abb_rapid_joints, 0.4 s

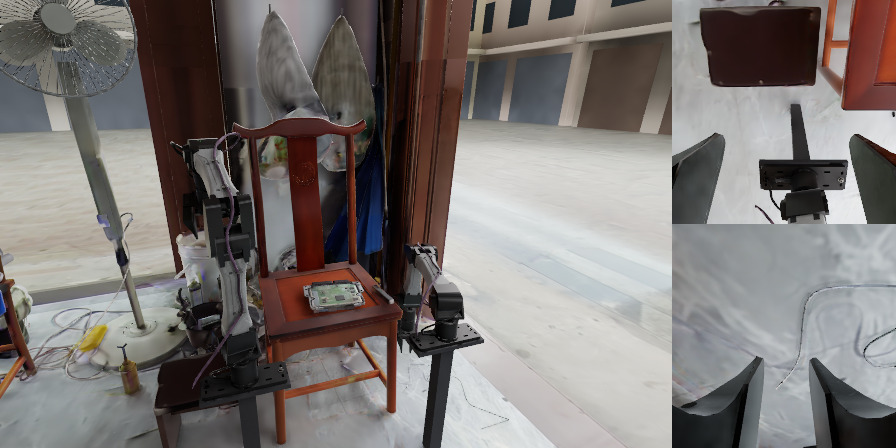R joints -15 176 96 -2 0 9, 373 -375 87, 13 -4 -99, -40 -92 -2, 31. L joints 11 85 110 -88 5 9, 270 323 733, 46 -1 -89, 0 -100 1, 87. Camera -738 280 1094, 90 -28 -34, -30 -95 0
T_ROB_R: MoveAbsJ [-15.1,175.9,96.0,-2.0,0.4,8.6], vmax, fine, tool0;
T_ROB_R: g_MoveTo 31.4;
T_ROB_L: MoveAbsJ [11.0,85.4,110.2,-88.2,5.3,9.3], vmax, fine, tool0;
T_ROB_L: g_MoveTo 87.0;

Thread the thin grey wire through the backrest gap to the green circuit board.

T_ROB_R: MoveAbsJ [-15.7,177.2,96.3,-2.5,0.9,9.6], vmax, fine, tool0;
T_ROB_R: g_MoveTo 31.1;
